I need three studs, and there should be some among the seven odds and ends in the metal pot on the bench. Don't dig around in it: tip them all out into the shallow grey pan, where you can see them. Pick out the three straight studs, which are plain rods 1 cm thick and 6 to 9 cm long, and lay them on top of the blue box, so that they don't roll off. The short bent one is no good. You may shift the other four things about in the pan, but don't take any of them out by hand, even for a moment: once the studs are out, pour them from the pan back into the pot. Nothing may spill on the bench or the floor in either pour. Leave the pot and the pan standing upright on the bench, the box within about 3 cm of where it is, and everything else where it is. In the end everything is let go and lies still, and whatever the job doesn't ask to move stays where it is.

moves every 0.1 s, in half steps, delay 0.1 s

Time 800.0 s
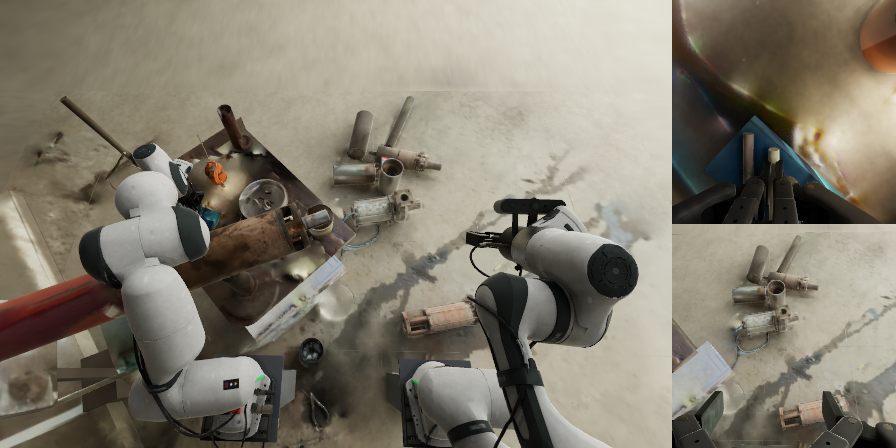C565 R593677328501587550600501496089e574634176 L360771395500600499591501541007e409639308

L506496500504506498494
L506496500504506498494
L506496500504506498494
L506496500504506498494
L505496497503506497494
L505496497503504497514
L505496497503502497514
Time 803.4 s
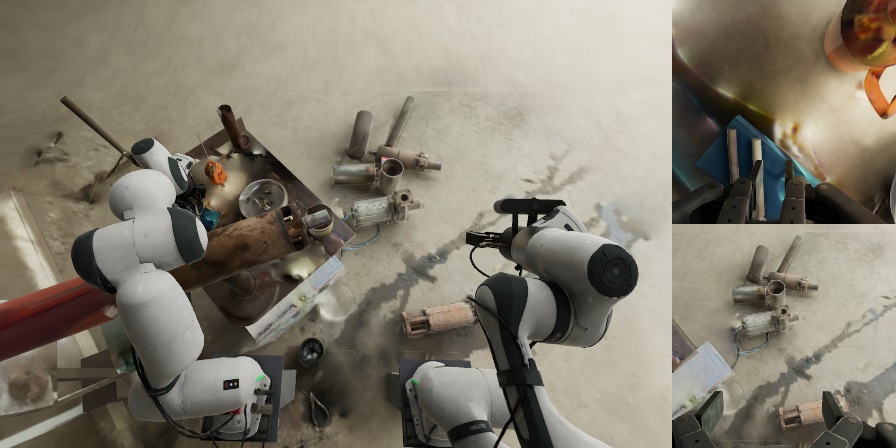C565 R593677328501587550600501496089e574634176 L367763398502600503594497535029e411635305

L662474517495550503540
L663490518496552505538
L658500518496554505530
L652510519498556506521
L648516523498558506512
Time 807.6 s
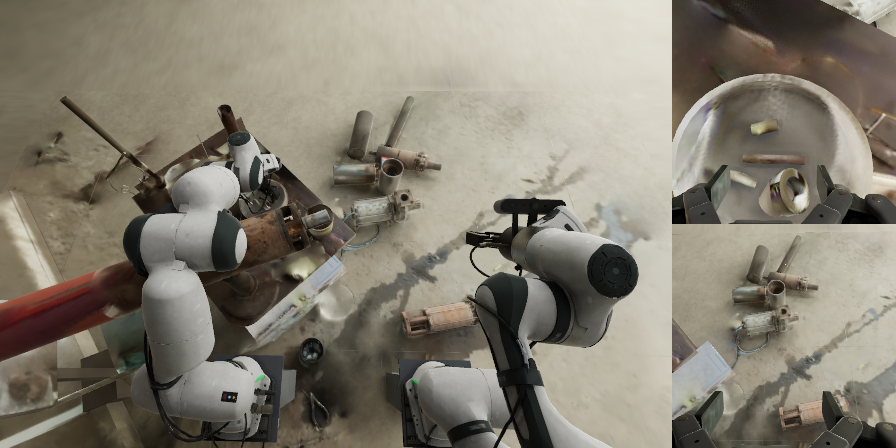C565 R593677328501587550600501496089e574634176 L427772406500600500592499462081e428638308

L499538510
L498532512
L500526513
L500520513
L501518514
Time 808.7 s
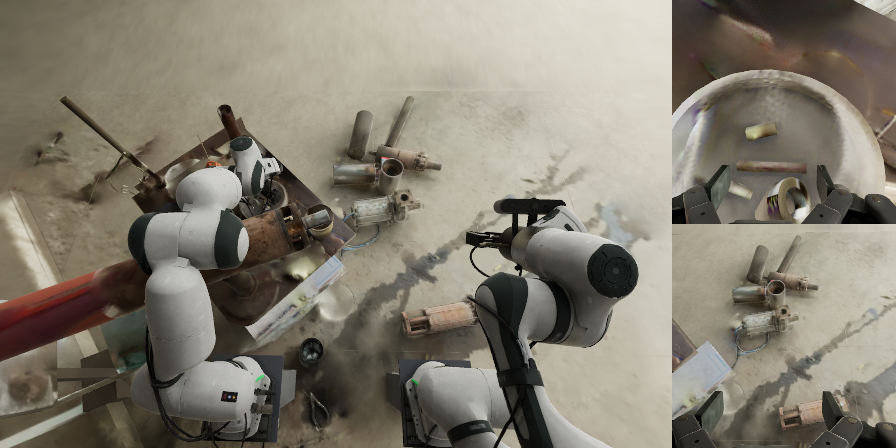C565 R593677328501587550600501496089e574634176 L427777406500600500592500462081e428640310

L502506510500502497460
L502502507498502499460
L502498504498500499460
L501498498498500499460
L501498496498500499460
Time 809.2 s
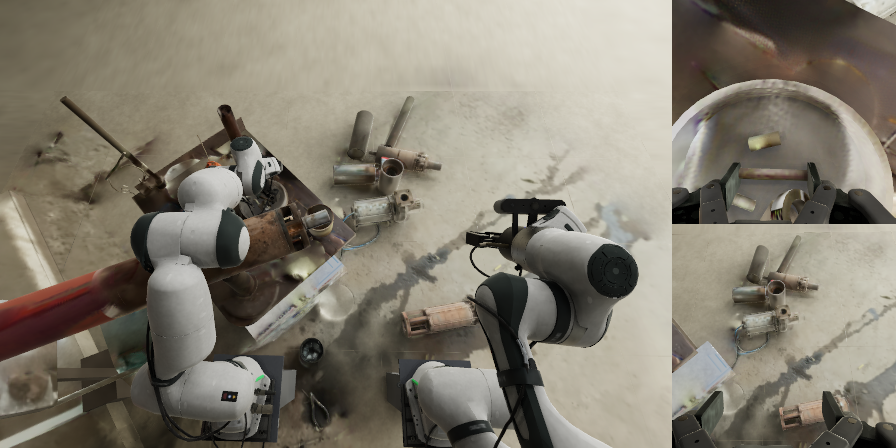C565 R593677328501587550600501496089e574634176 L427778408500600501592500461064e428642311

L501498493498500499460
L501498493
L501498493
L501498493
L501498493
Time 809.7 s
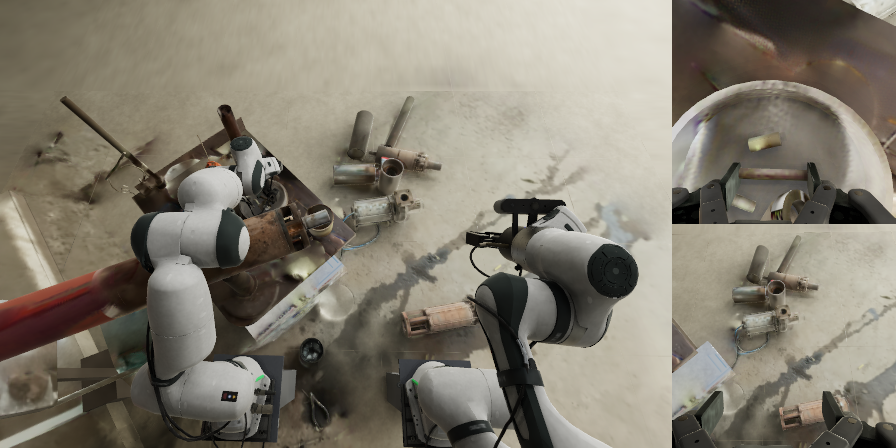C565 R593677328501587550600501496089e574634176 L427778408501600501592500461064e428642311

L501498493
L501498493
L500498494
L500498494
L500498494
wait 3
L500488497
L500478497
L500452500
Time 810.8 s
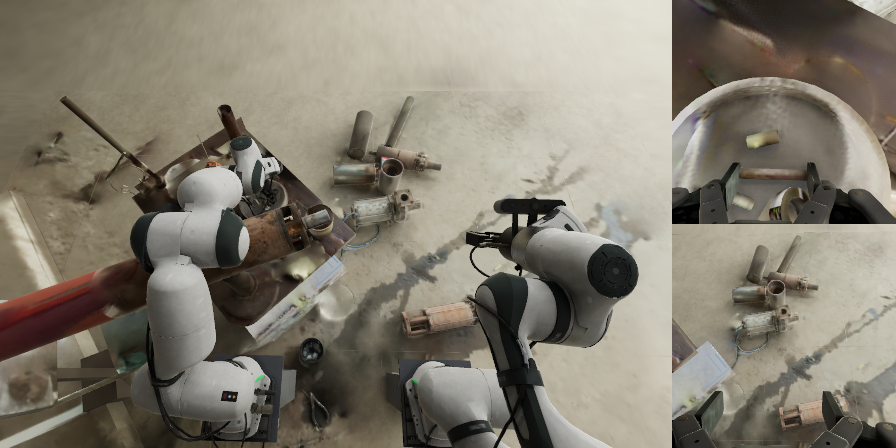C565 R593677328501587550600501496089e574634176 L427778407501600500592499461064e428642311

L499426502
L467400490502508501490
L436384477502516501490
L387404457502534501490
L352430440502550501490
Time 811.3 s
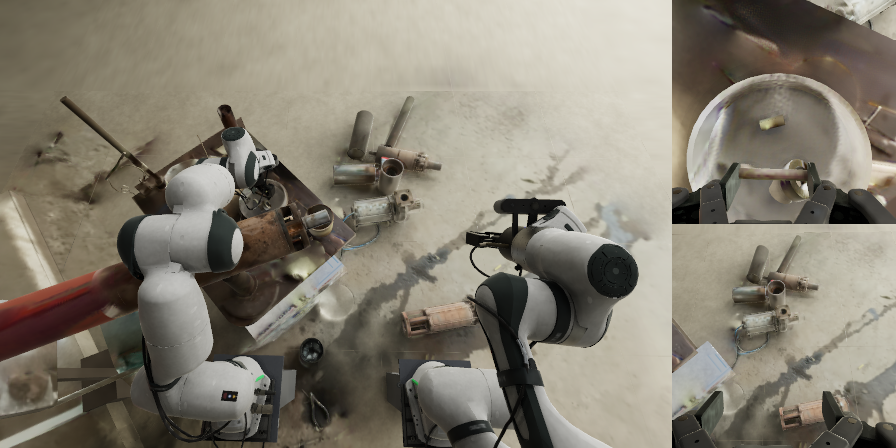C565 R593677328501587550600501496089e574634176 L424765406502600499590498457064e426635306

L330466429502562501490
L325490425502568504490
L335510431503570505490
L349520440505572504490
L377526456507566504490
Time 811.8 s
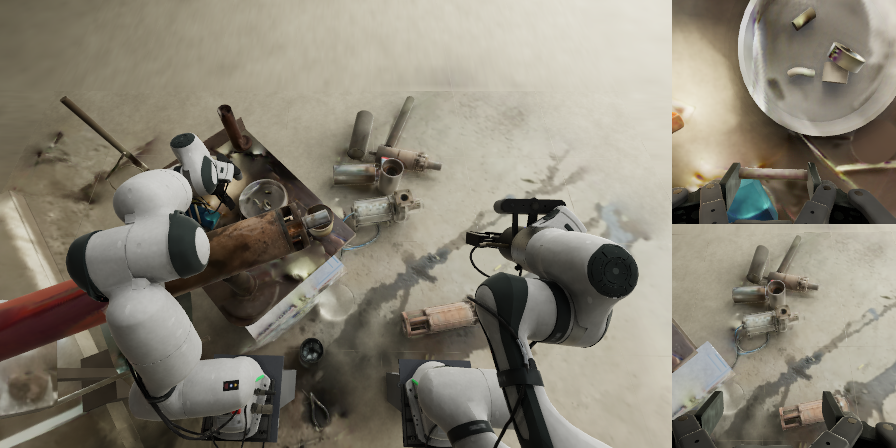C565 R593677328501587550600501496089e574634176 L392760393503600497567496426064e414627298

L398530469507558504490
L426532482506544505490
L447536494506534505490
L467540508505522507490
L477544515505514507490
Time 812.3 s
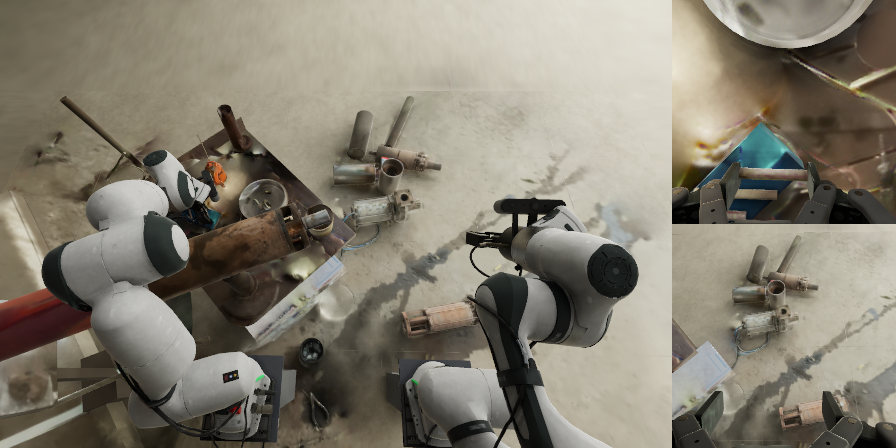C565 R593677328501587550600501496089e574634176 L375766384504600497543496410064e406627297

L483540520505508507490
L486536522505506507490
L486524522506504505490
L483516523506504505490
L483508523506504505490
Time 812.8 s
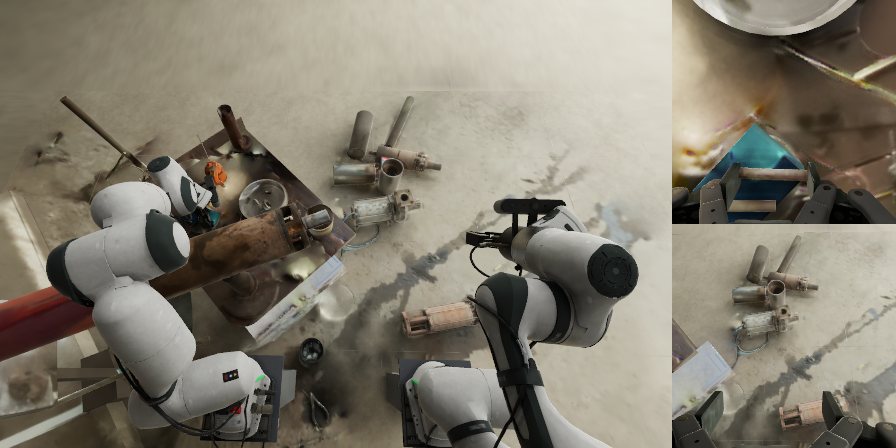C565 R593677328501587550600501496089e574634176 L375771383503600497540496408064e405629299

L483506523505502507490
L485506524505502507490
L486506522505502507490
L489506519505502504514
L491506516503500503514
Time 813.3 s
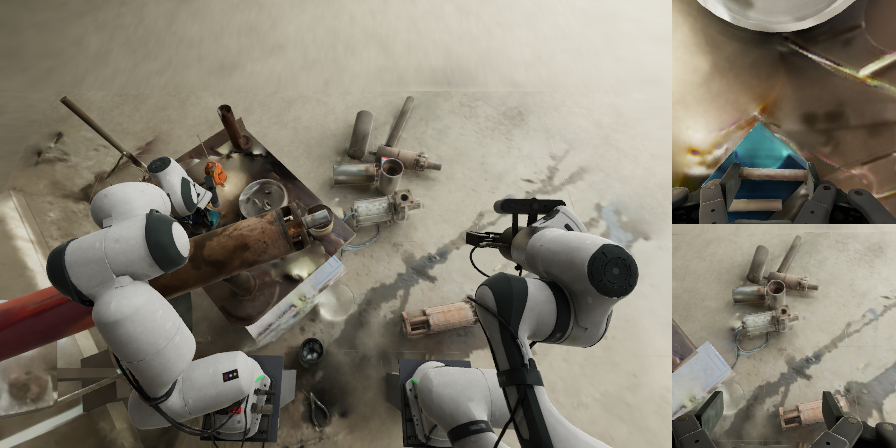C565 R593677328501587550600501496089e574634176 L374772384502600499538498408064e405630299

L494504510502498501514
L496502507500498500507
hold
hold
hold
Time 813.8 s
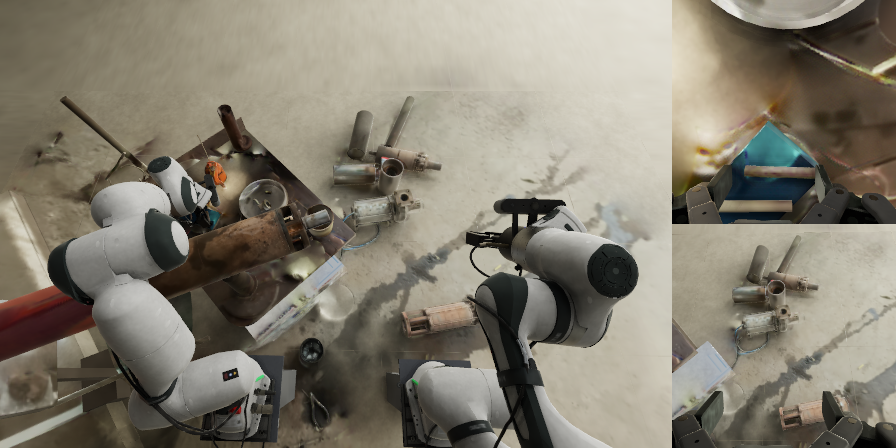C565 R593677328501587550600501496089e574634176 L372772386501600500538499408078e404631300

L501498496
L501498496
L501498496
L501498496
L501498496
L501498496
L501498496
L501498496
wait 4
L501484498
L503472500
L520446504
L539424507499498502500
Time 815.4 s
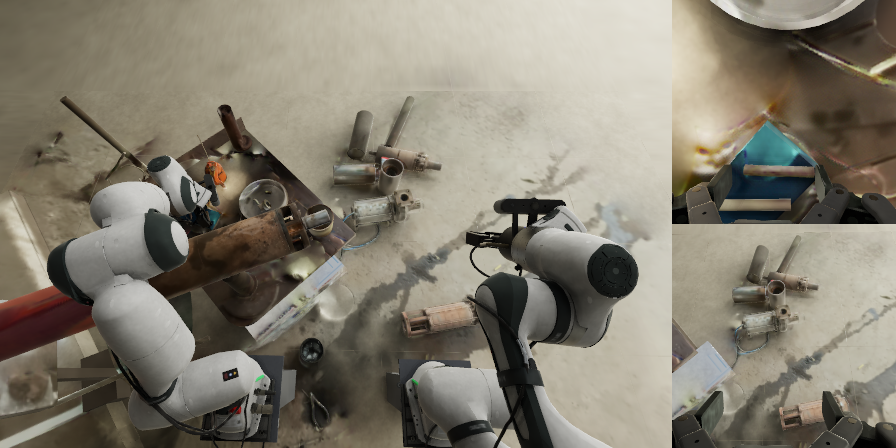C565 R593677328501587550600501496089e574634176 L373771386501600499539499408078e404630299

L586418513495482503460
L626422518489466507460
L659442523485452511460
L671460527483446514463
L670478529481442516472
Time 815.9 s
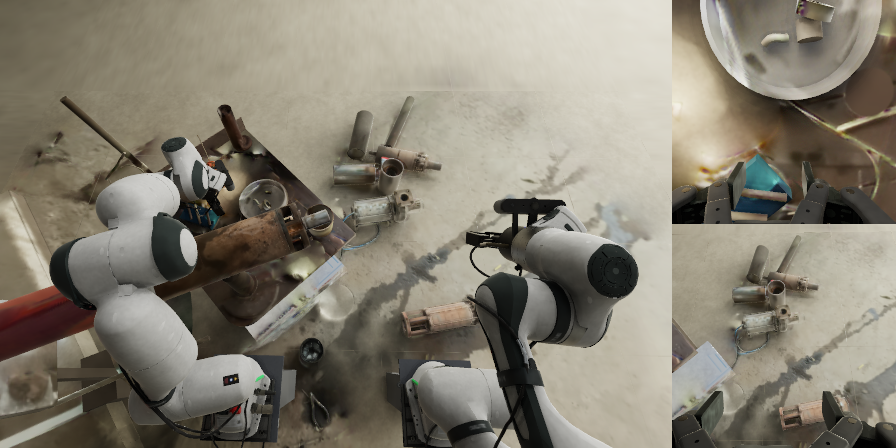C565 R593677328501587550600501496089e574634176 L392758389501600493554494416051e412625296

L662490532482440519481
L654504539483438520491
L650516543483436523500
L647530546482434524500
L647540549482434527500
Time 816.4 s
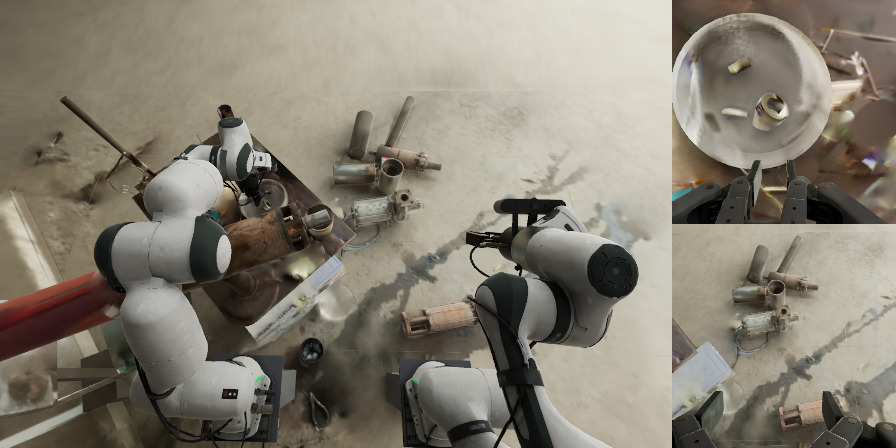C565 R593677328501587550600501496089e574634176 L426754392496598480583492444027e426629301

L625550548484438525500
L607556547486442525500
L571564540491458516500
L545568536495472509500
L525552529497486503500
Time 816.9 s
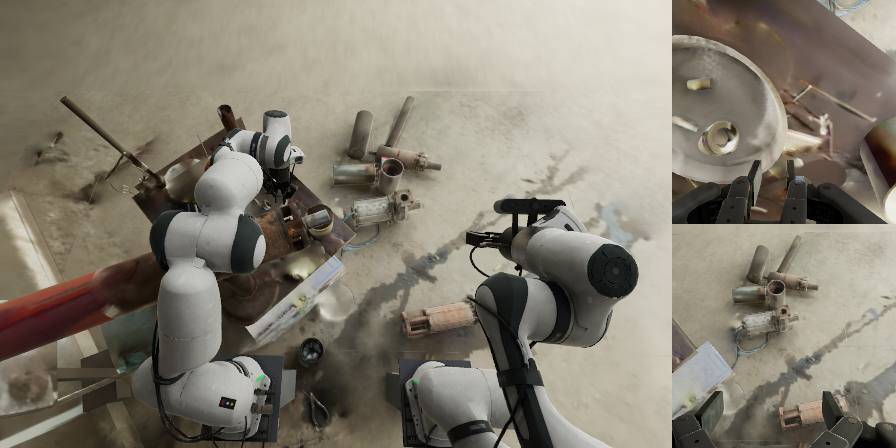C565 R593677328501587550600501496089e574634176 L446761396490594468597502476027e437643310

L515534523500492500500
L513518519
L515508516
L517506511
L517508511
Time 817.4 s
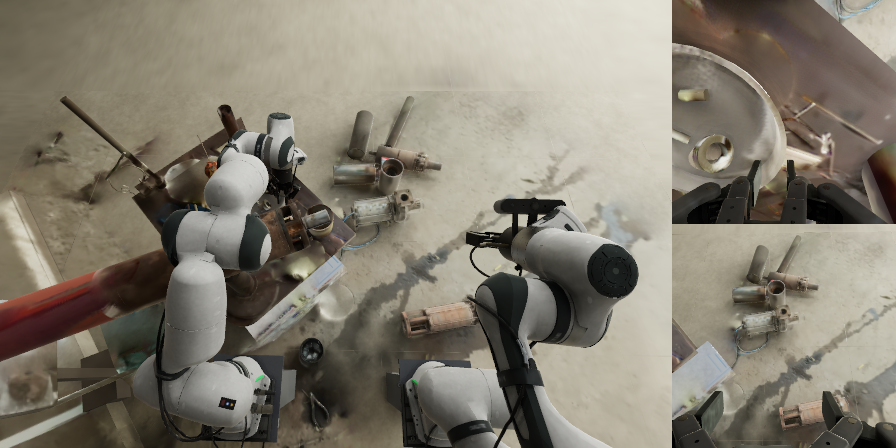C565 R593677328501587550600501496089e574634176 L447765398490594467598504480027e438649313

L513510509
L509510505
L506506502
hold
hold
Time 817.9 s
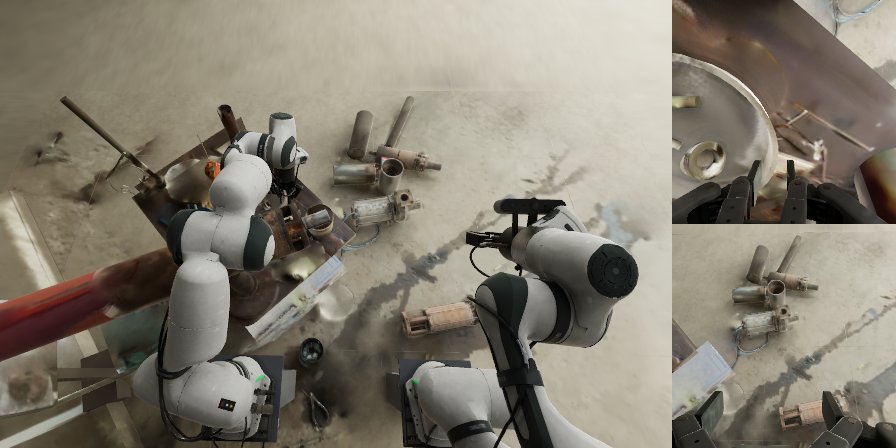C565 R593677328501587550600501496089e574634176 L449767399491594467598503481027e440651314

L497496500
L496498499
hold
hold
hold
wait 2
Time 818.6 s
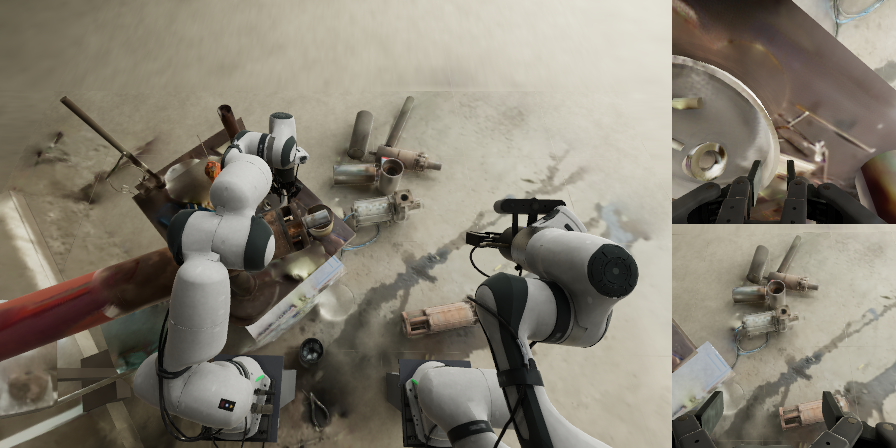C565 R593677328501587550600501496089e574634176 L449766399490594468598503481027e440651314

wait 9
L503498500
L503512500
L502528501
L502540501
L502550504
L502550510
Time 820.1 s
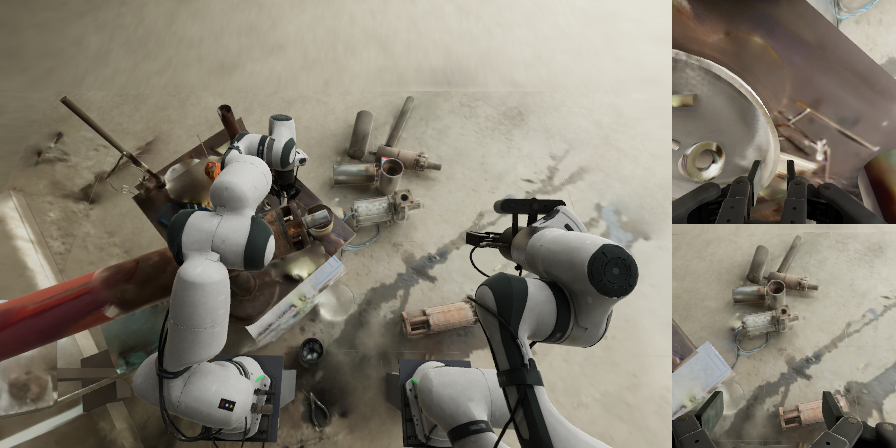C565 R593677328501587550600501496089e574634176 L448768397491594466598503481027e440651314

L502546513
L503534515
L504526517
L504520517
L504516517
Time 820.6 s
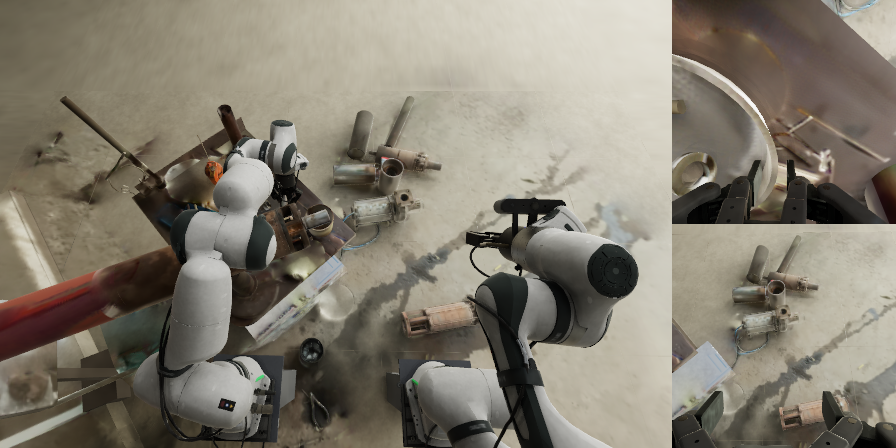C565 R593677328501587550600501496089e574634176 L448773397490593466598503481027e440653315

L504516517
L504516517
L504516517
L504516517
L503514515503500500473
L501510511503500500473
L502504510502500501477
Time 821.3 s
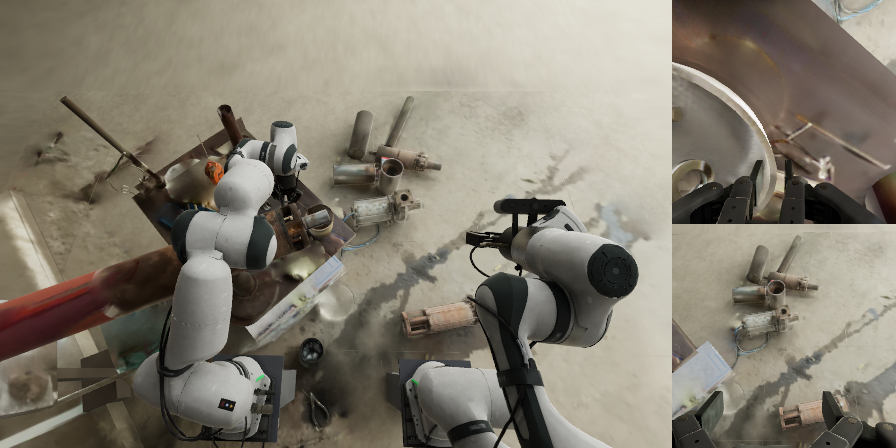C565 R593677328501587550600501496089e574634176 L448775398491594467598503481019e440654316

L502500507500500500486
L502498504
hold
hold
hold
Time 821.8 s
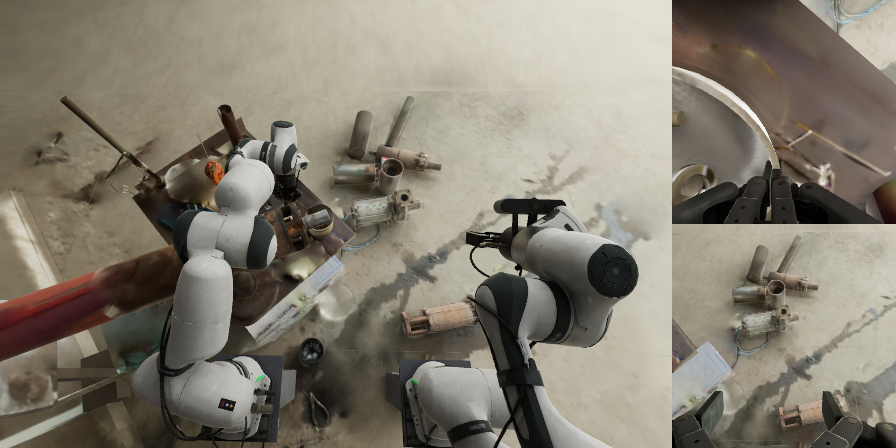C565 R593677328501587550600501496089e574634176 L449775399491594468598503481004e440655316

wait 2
L498498496
L498498496
L498498496
L498498496
L498498496
L498498496
L498498496
hold
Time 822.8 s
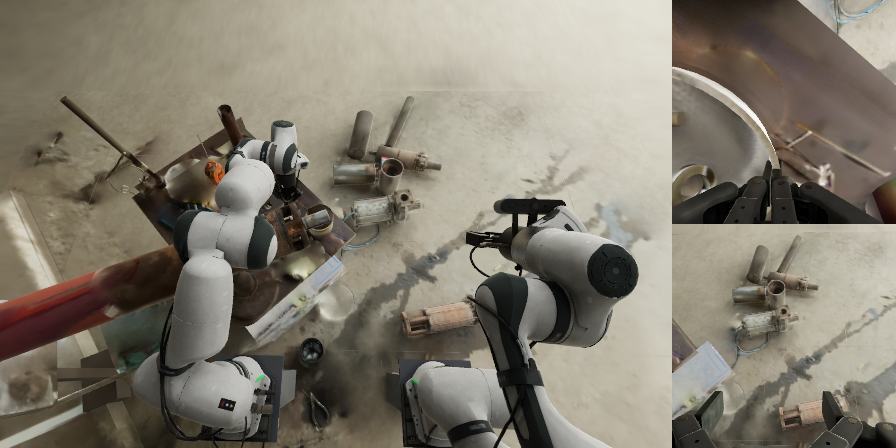C565 R593677328501587550600501496089e574634176 L449775399491594467598503481004e440655316

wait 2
L500482500
L500464500
L503426497502502501496
L505388497503506500496
L528358482503512500496
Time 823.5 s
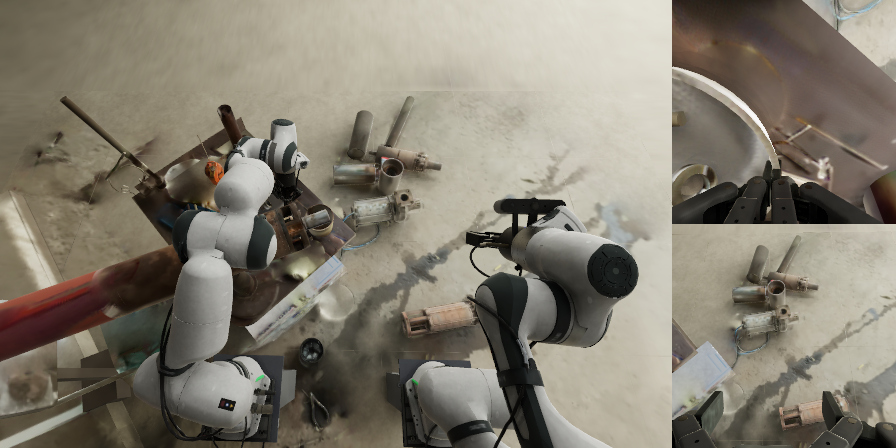C565 R593677328501587550600501496089e574634176 L449772399491594466598502481004e440654315

L550344463504520501496
L580364440504524501496
L601390421504528501496
L616422410501528498496
L619444407501526496496
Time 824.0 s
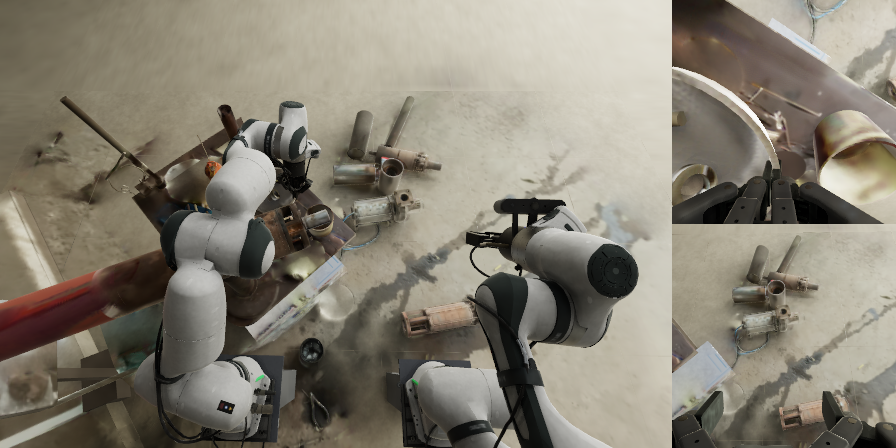C565 R593677328501587550600501496089e574634176 L464750393492594468595498470004e442642308

L618458411502522494496
L617464415503518490496
L623468421503514487496
L629472426504510483496
L633474430504508483496
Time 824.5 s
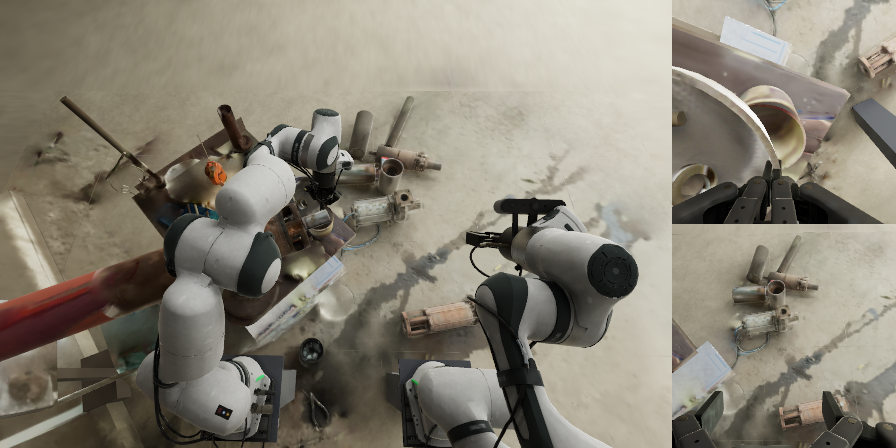C565 R593677328501587550600501496089e574634176 L489744378494594466590490457004e448635300

L635478431504506483496
L635478434504504483496
L637480435504502483496
L619482446506500484496
L601484455506498487496
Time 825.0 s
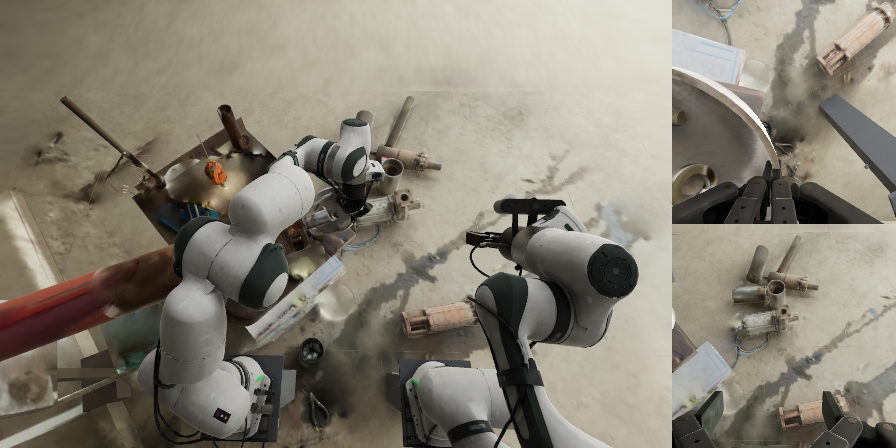C565 R593677328501587550600501496089e574634176 L516741365503593464585478451004e453633297

L562486474506496492496
L529490491505494497496
L509492502507494498496
L502492507506492500496
L502492507506492500496
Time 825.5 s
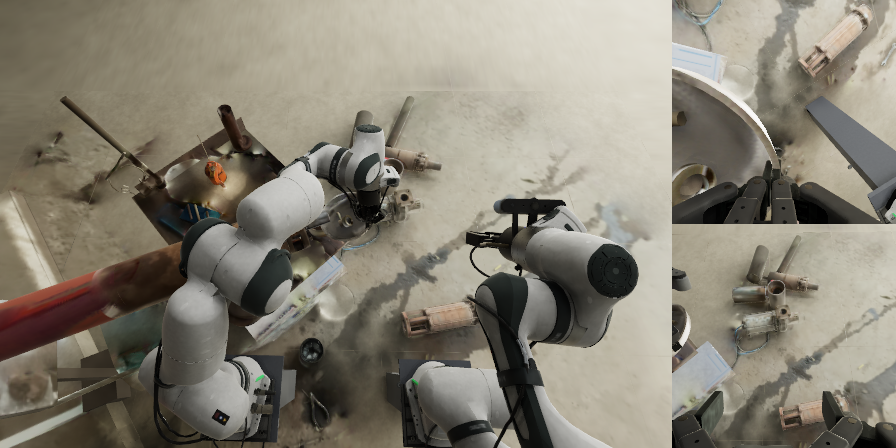C565 R593677328501587550600501496089e574634176 L526740359507593463583474450004e455633295

L502492507506494500496
L499492504506494500496
L497494500
L497496497
L497498495
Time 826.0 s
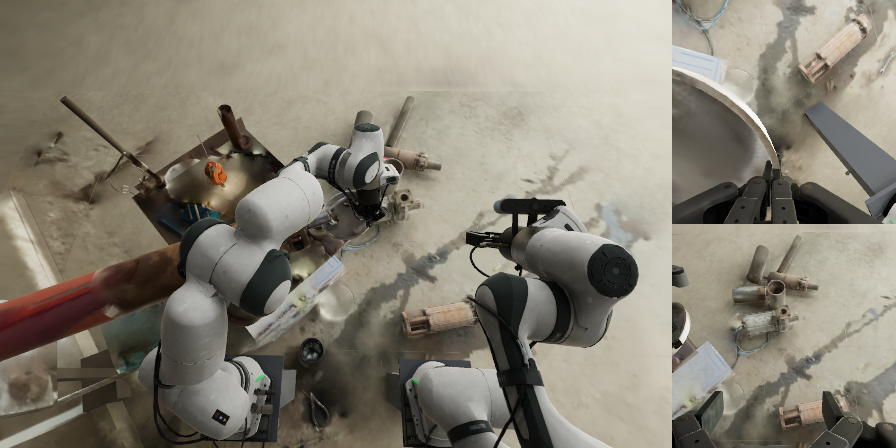C565 R593677328501587550600501496089e574634176 L527740361509593465584475452004e455632295

L500500494
L501502496
hold
hold
hold
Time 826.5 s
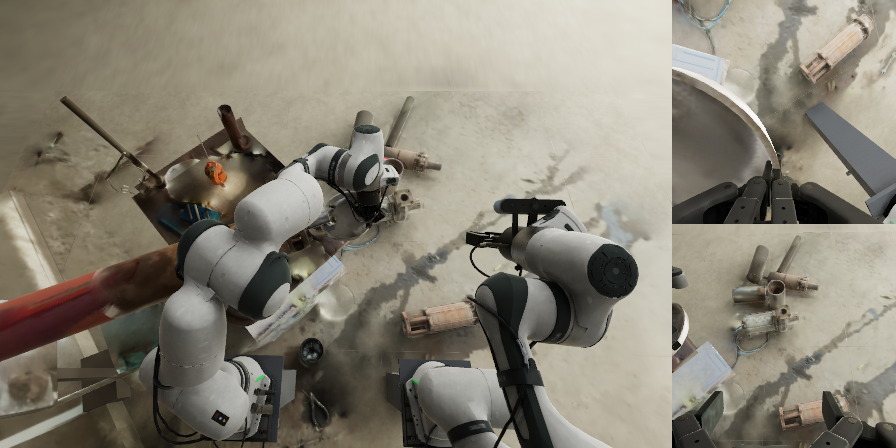C565 R593677328501587550600501496089e574634176 L527739360508594466584475452004e455631293

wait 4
L521496494500502494496
L537492487498502490496
L529478488496502480496
L514466493494504474496
L492456501493504468496
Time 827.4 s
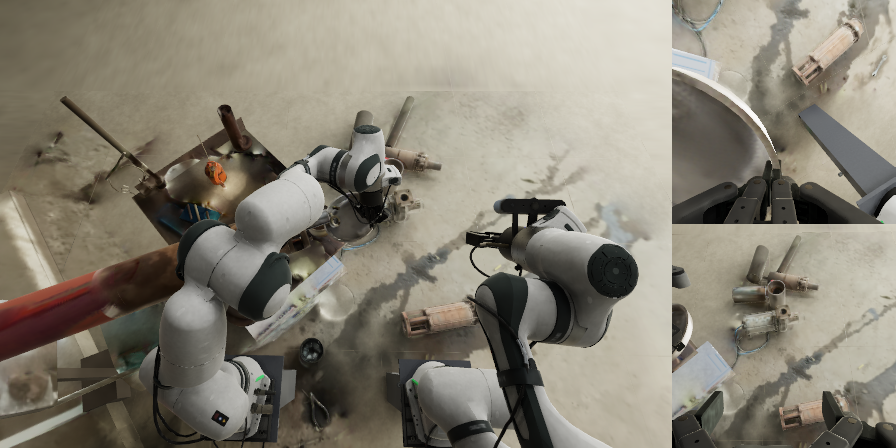C565 R593677328501587550600501496089e574634176 L531738359513593465583471453004e454631293

L473452504493504465496
L463450503493504462496
L464452499493504462496
L466454497493504462496
L468456494493504462496
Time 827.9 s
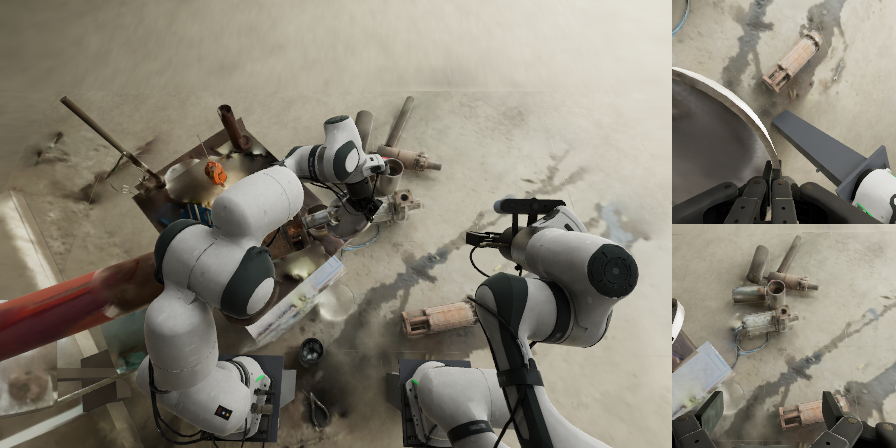C565 R593677328501587550600501496089e574634176 L527730361532586461575452455004e447627293

L465458494491502461496
L461456493492502459496
L453452497491502455496
L448448500489500451496
L440446506488498446496
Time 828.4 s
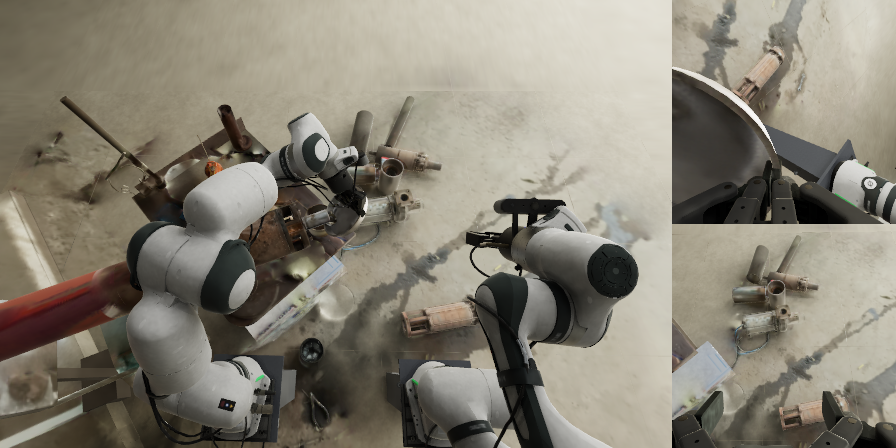C565 R593677328501587550600501496089e574634176 L520723363553574458561433459004e439624292

L434448510490496441496
L430452511491492440496
L430454511491490440496
L431462510494490440496
L434468510495490441496
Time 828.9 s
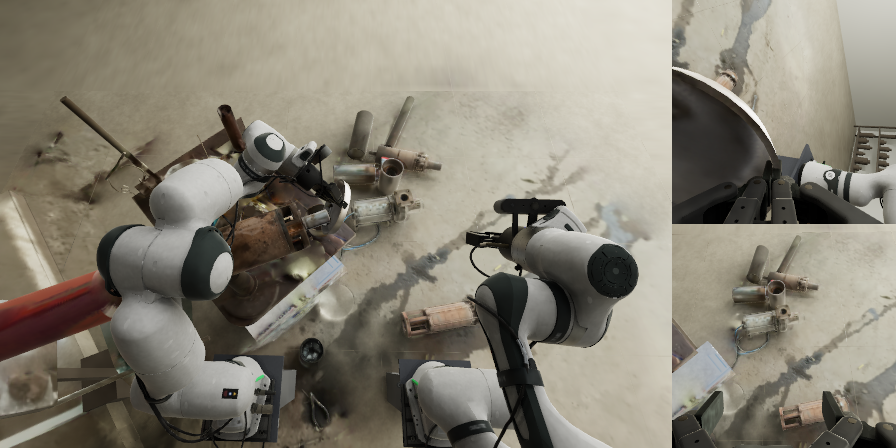C565 R593677328501587550600501496089e574634176 L505716367577549459537413467004e428623294

L440476509497490445496
L445484509496490449496
L452488507498492453496
L459488505498494456496
L462490505499494457496
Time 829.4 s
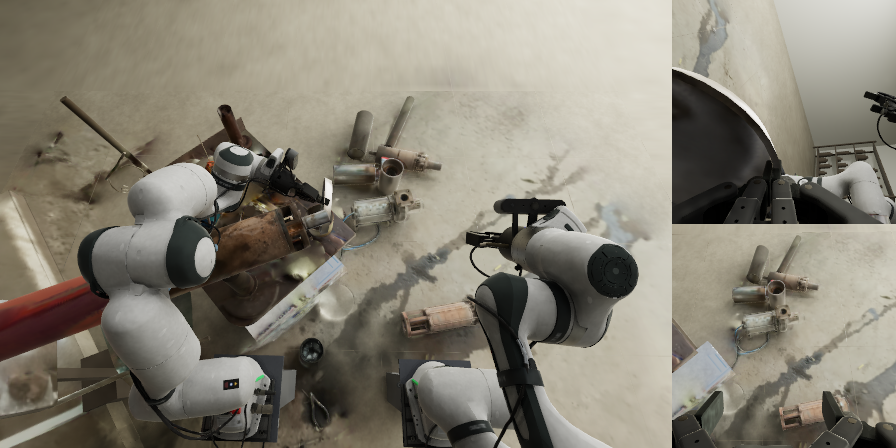C565 R593677328501587550600501496089e574634176 L493713369591524466514405471004e419626297

L462490505501494459497
L461492503501494459497
L459492502501494459497
L457494501501494459496
L455496501502494457496
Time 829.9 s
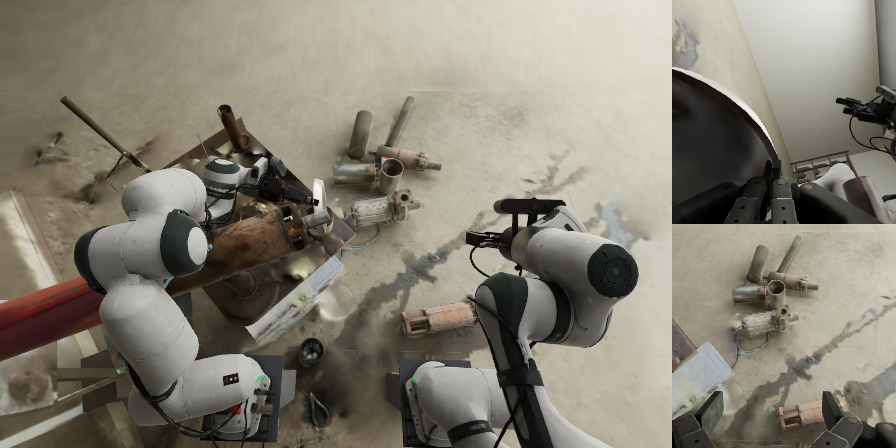C565 R593677328501587550600501496089e574634176 L485714369595506471497404472004e413631302

L455498501502494457497
L455500501502494457496
L455502501504496459497
L455504501504496459497
L455502501504498459497
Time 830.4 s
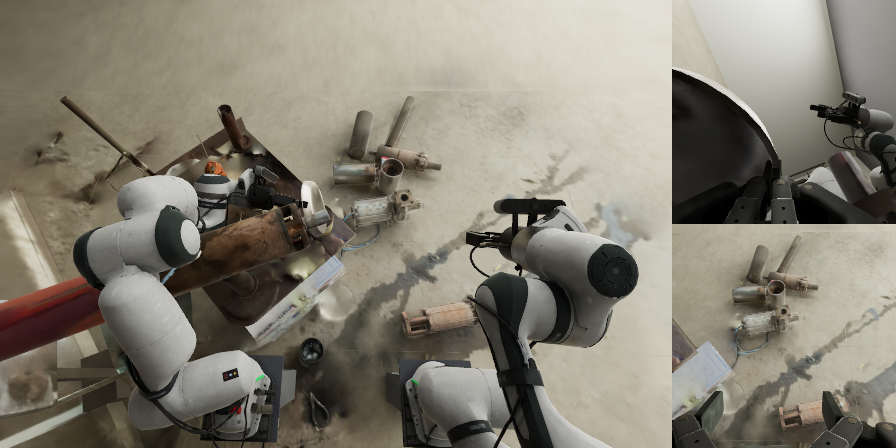C565 R593677328501587550600501496089e574634176 L476715368596486476479407470004e406637306

L453498502504498459497
L454498505505500457497
L452498507505500457497
L465494507506500465497
L477494509504502474497
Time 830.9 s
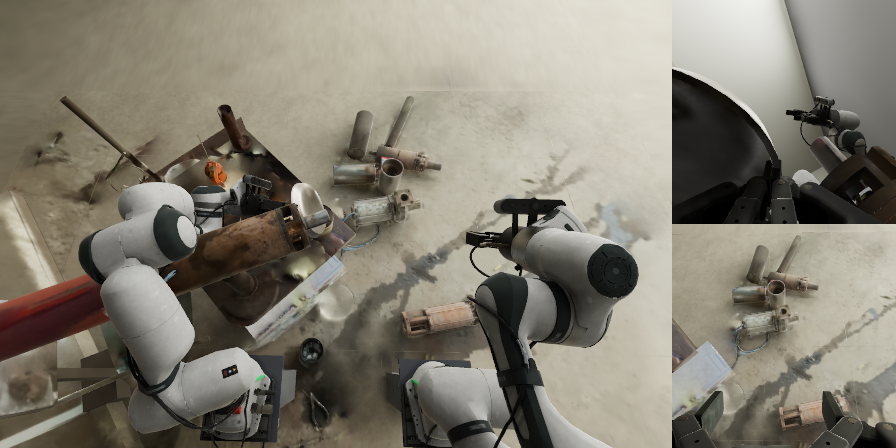C565 R593677328501587550600501496089e574634176 L468717367592469478463413469004e400646310

L488490508506502481497
L494486508504502485497
L495484506505502488497
L493484505505502488497
L492490504503502490497
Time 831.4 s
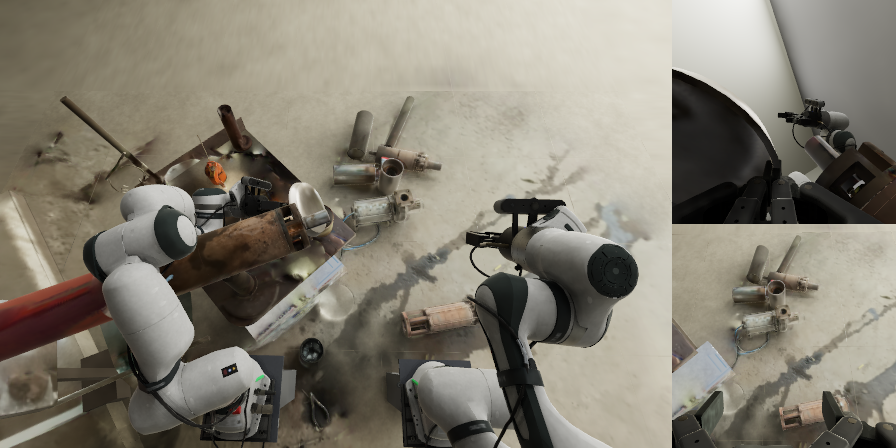C565 R593677328501587550600501496089e574634176 L467717368590464477458415468004e398651312

L493498502501500493497
L496502499
L498504499
hold
hold
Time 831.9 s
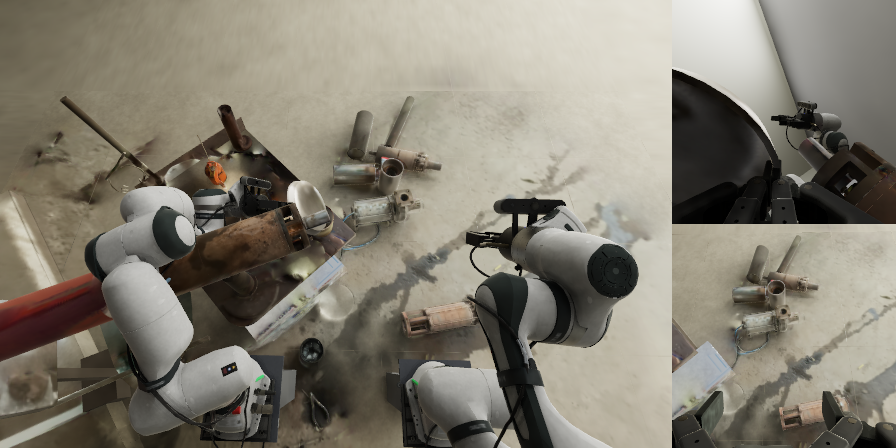C565 R593677328501587550600501496089e574634176 L466716369589460477454417468004e396653312

L503498497
L501498496
L501500496
L501500496
L501500496
L501500496
L501500496
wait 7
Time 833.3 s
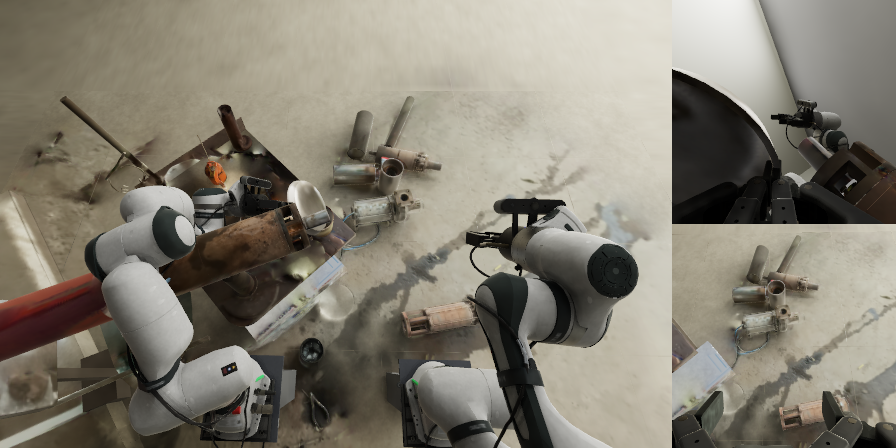C565 R593677328501587550600501496089e574634176 L466716368589460476454417467004e396653312

hold
hold
hold
hold
hold
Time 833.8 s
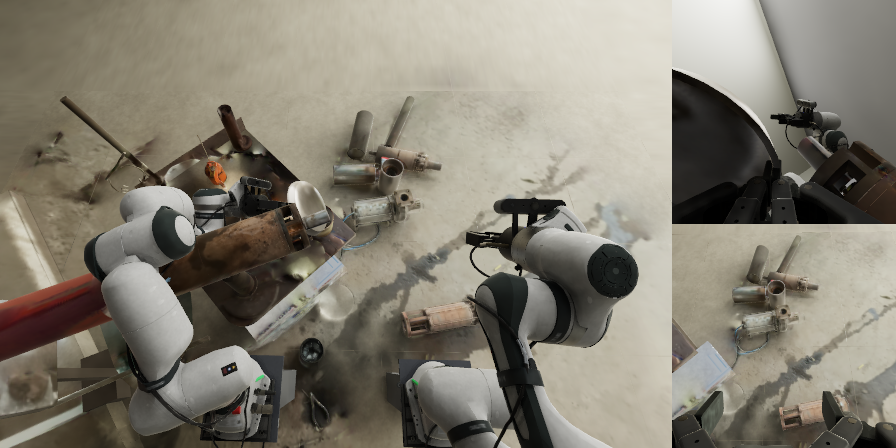C565 R593677328501587550600501496089e574634176 L466716368589460477454417468004e396652312

hold
L503482505499506510497
L505462510500510518497
L506442524495522549497
L506428539493534576497
L504406551492538599497
L503390558493538610497
